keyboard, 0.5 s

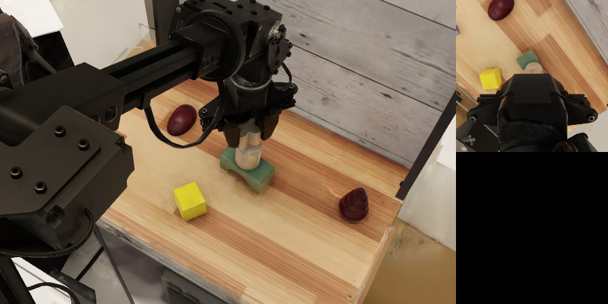R 20 506 327, -1 100 1, 95 0 32, 24. Camera 603, 0 86 51, 100 0 0

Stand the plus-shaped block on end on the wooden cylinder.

> d3 f11 x8
